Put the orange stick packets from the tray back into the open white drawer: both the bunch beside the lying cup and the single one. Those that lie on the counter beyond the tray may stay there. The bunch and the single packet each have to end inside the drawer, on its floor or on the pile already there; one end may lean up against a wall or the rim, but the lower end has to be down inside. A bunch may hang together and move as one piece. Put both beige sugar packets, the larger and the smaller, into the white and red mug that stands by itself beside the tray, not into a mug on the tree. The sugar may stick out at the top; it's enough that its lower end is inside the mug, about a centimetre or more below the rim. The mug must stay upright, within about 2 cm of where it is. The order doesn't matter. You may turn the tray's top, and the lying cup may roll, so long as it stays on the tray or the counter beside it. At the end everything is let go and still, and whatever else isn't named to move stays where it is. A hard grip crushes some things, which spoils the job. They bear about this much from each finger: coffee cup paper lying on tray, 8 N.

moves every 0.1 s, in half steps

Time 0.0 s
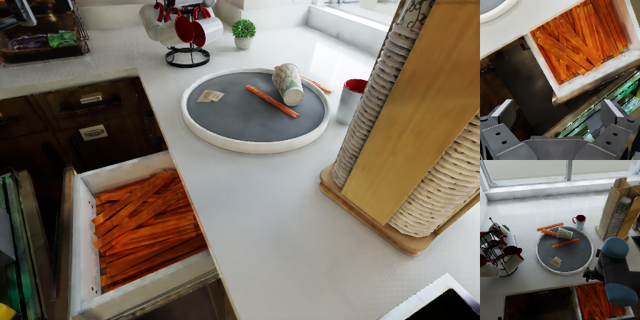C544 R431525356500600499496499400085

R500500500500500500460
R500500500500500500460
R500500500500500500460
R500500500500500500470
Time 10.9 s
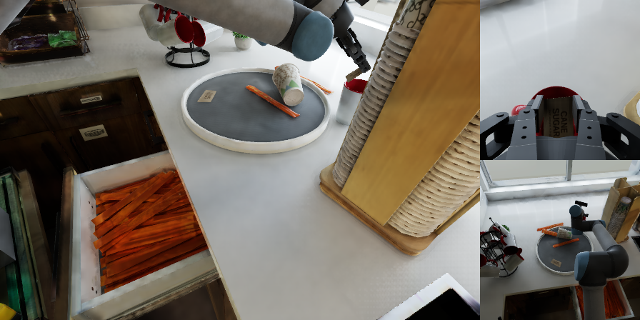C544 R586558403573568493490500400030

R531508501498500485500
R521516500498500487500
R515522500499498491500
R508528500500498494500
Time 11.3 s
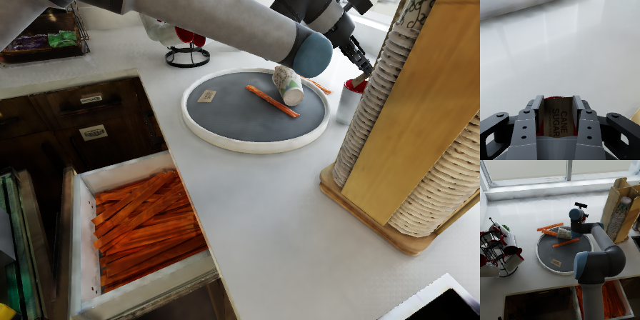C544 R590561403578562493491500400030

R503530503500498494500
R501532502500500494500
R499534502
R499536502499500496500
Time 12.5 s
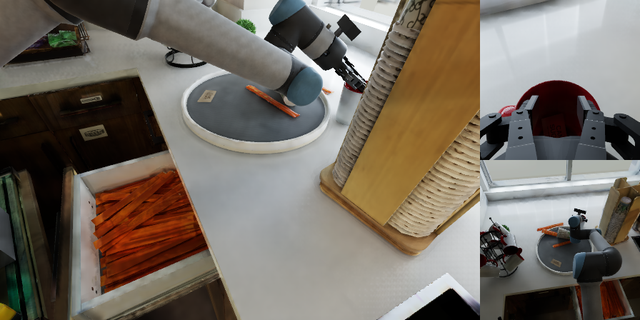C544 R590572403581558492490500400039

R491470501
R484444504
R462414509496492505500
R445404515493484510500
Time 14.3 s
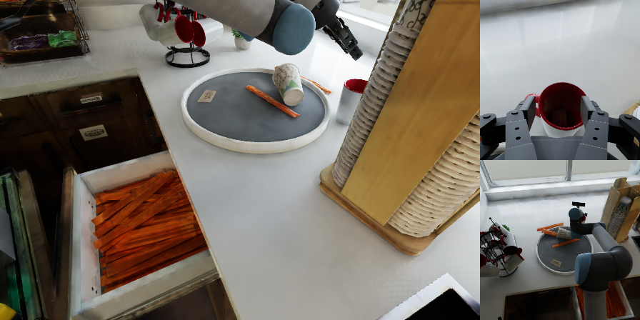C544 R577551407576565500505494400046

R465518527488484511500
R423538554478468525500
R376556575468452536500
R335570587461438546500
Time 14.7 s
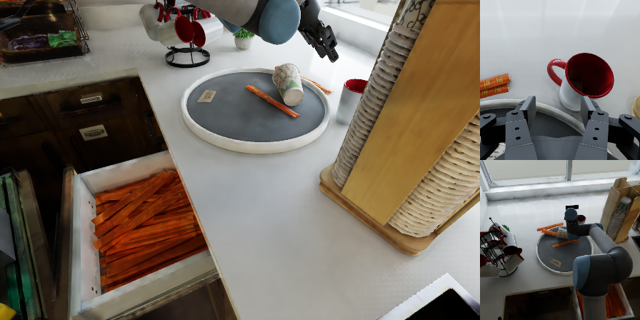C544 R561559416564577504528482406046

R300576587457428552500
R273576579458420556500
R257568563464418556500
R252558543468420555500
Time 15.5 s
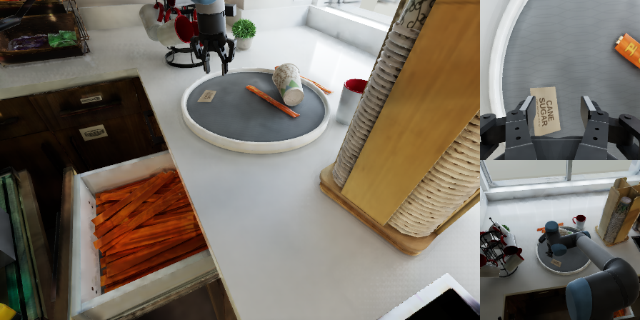C544 R485577432503600501596498472046

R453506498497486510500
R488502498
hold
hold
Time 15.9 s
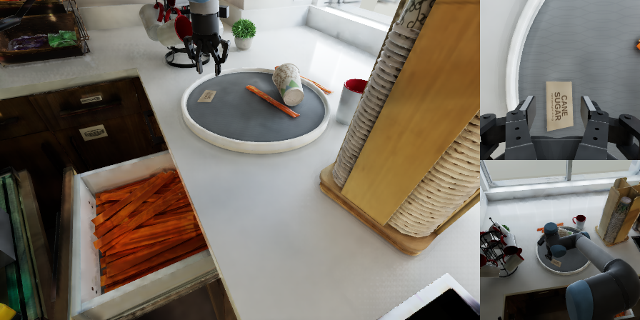C544 R482578431500600500597500476046

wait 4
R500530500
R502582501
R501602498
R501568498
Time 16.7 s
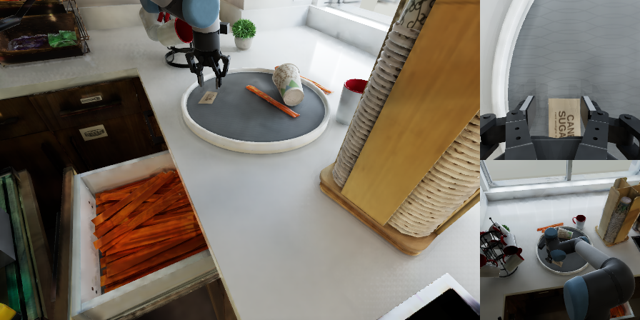C544 R482589432500600500597500476046

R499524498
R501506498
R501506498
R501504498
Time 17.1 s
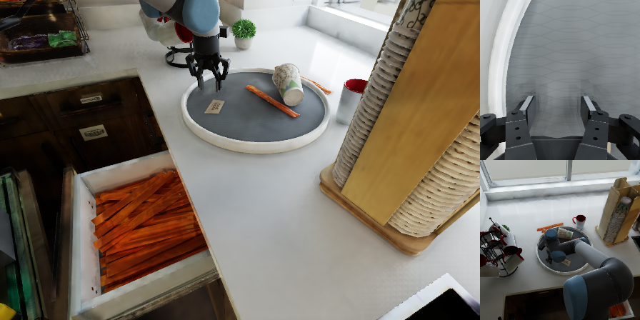C544 R482591432500600500597500476046

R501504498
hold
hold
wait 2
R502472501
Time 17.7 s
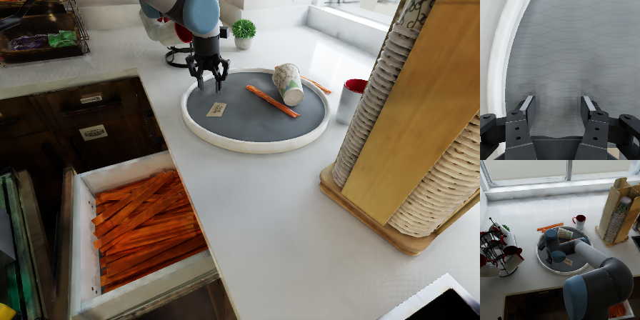C544 R482591431500600500597500476046

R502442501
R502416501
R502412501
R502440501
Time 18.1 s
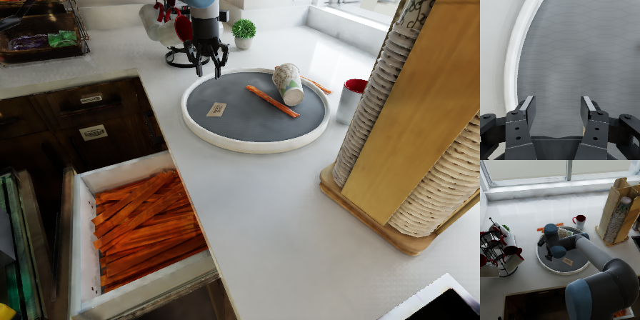C544 R481579431499600500597500476046

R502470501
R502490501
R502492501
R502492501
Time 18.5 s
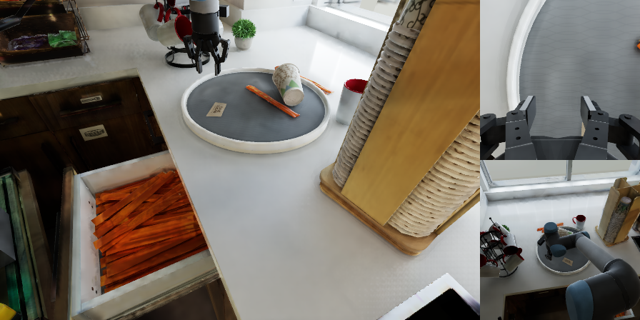C544 R481577431500600500597500476046

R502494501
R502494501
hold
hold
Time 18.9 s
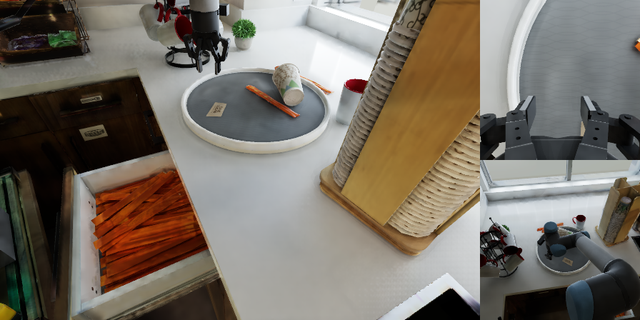C544 R482576431500600500597500476046

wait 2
R523504459
R558510380500498500500
R568512347
R541508400
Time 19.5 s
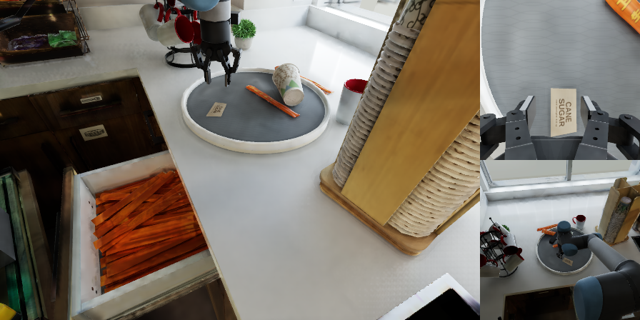C544 R491577413500600500597500477046

R509504469
R498502501
R498504501
R498504501
R498504501
R498504501
R498504501
R498504501
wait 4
R499528502
R499580504500502500500
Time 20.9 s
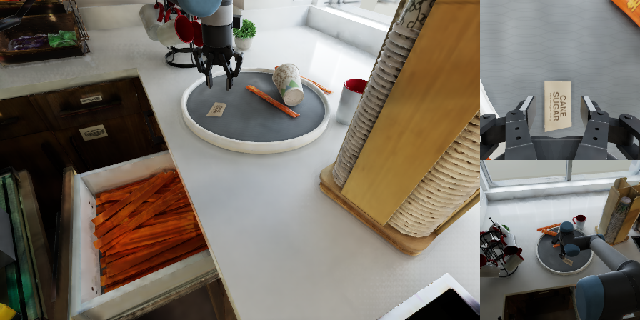C544 R491581411500600500597500477046

R499600504
R497566503
R499518502
hold
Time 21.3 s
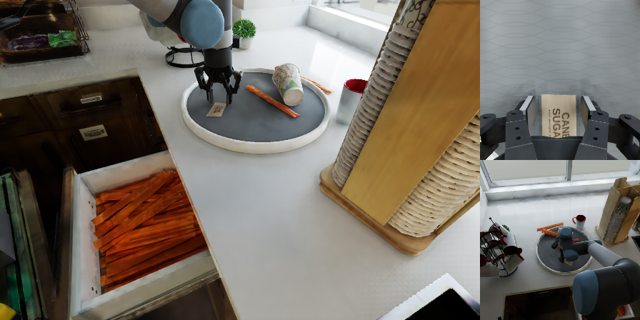C544 R491591412500600500597500476046

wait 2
R500502500
hold
R500504500
R500504500
R500506500
R500506500
R500506500
R500506500
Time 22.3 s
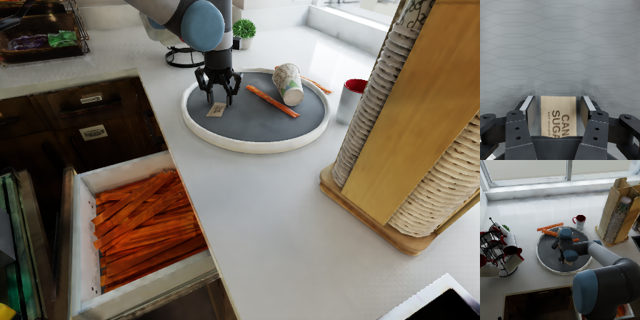C544 R491592412500600500597500476046

R500506500
R500506500
R498506499
R500500500
hold
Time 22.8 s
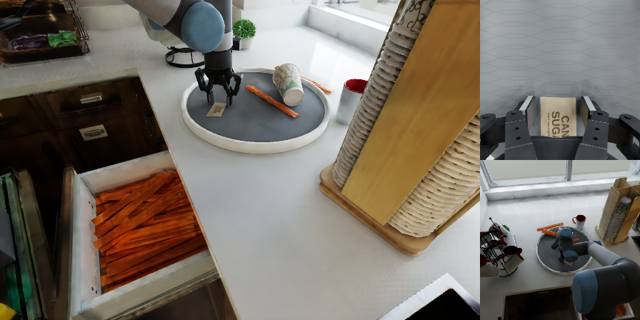C544 R491593412500600500597500476046

R500498500
hold
R500498500500500500490
R500498500500500500490
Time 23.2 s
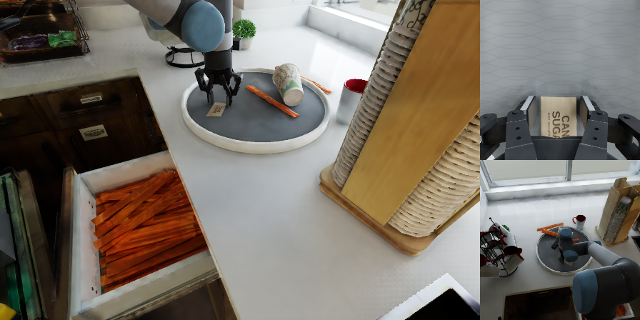C544 R491593412500600500597500476041

R500498500500500500491
R501494498
hold
R501494498
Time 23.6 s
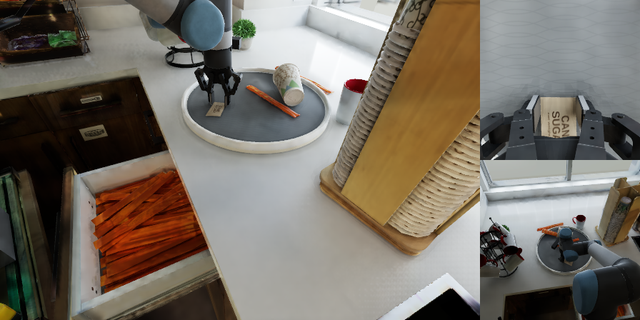C544 R491592412500600500597500476036

R504474499
R506452500501502498500
R530430499504512493500
R552424495508520488500
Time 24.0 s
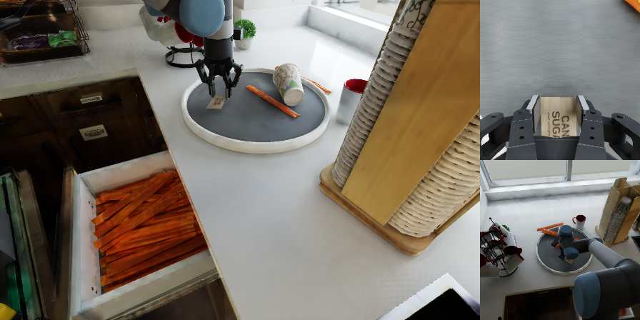C544 R493584412502600501596499472036

R562432494508524488500
R556440494507522490500
R535464496504512493500
R518480497503506497500
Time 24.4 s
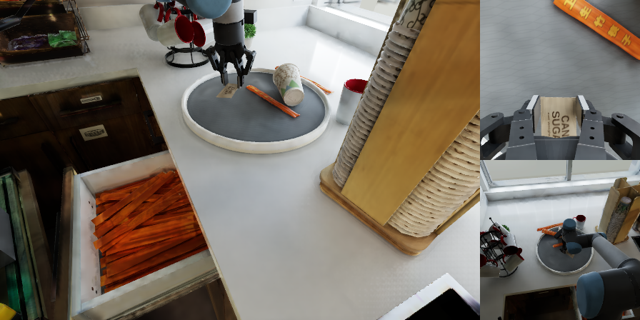C544 R501576411507600504592495462036

R507492498
R505492497
R505494497
R505494497
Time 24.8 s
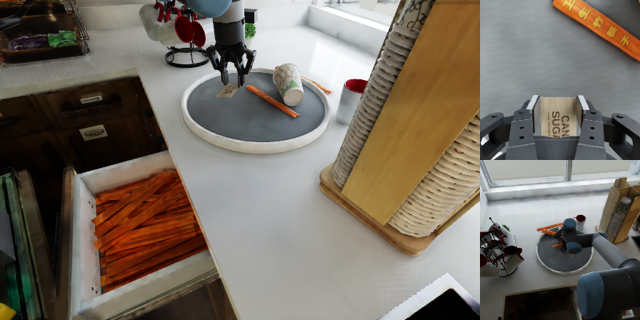C544 R501576411507600505592495461036

R503496497
hold
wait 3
R508498500501502498500
R532494504500512494500
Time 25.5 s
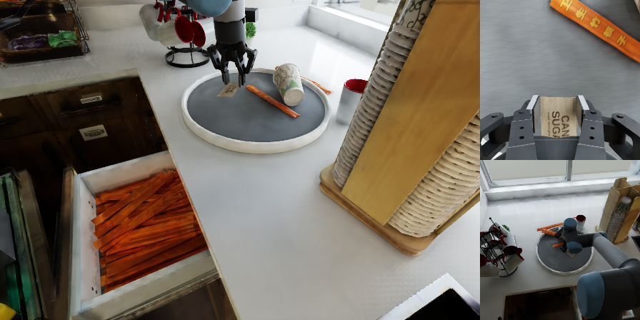C544 R502575411508600505592494460036

R568488504502524486500
R603484506504538480500
R629480504508548475500
R648476502509556471500
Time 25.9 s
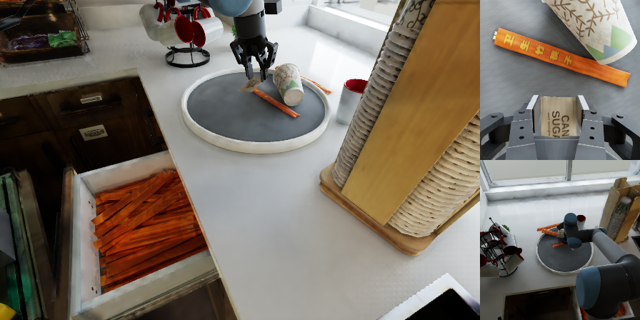C544 R521571412523597504577485439036

R660472497514562469500
R666466492517566465500
R665464488521568465500
R658462482525568466500
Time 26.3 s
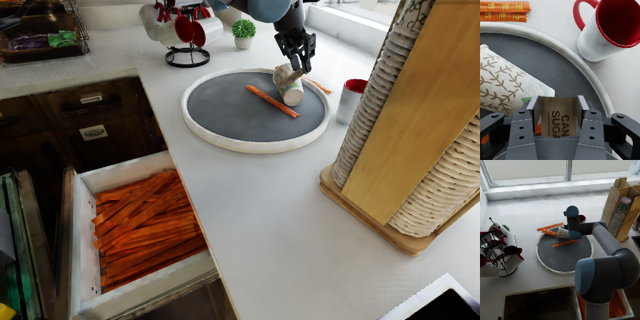C544 R551563411545589501541480411036

R647464478527564466500
R631466475529560467500
R613472474526552470500
R591476476524544476500
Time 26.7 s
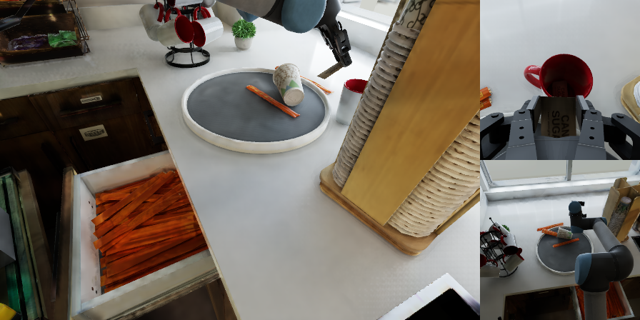C544 R575556406562579496503493400036

R567484481518532483500
R540494487512520489500
R516504495504508495500
R504508499
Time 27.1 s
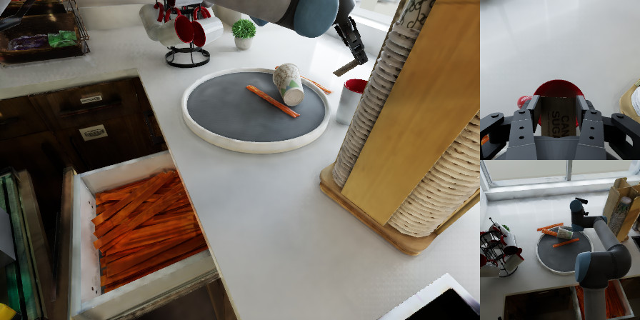C544 R581553404566575494491500400036

R502508501
R501508502
R501508502
R499508502
R499506502
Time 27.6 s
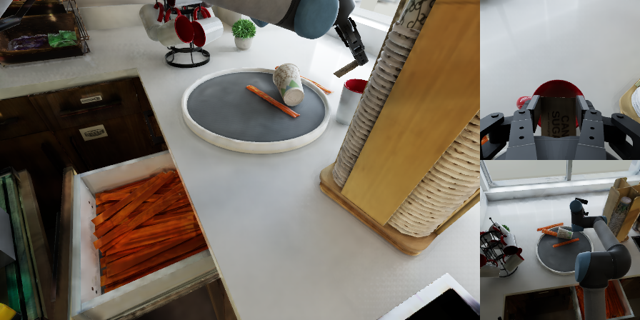C544 R582554404566575494491500400036

R499504502
hold
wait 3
R513500500499500489500
R524498497498500479500
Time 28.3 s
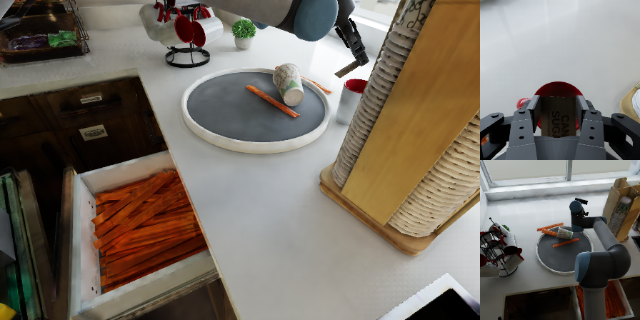C544 R583554404569572493491500400036

R521500498500500481500
R521502498499500483500
R525502499498500480500
R532500497496500474500
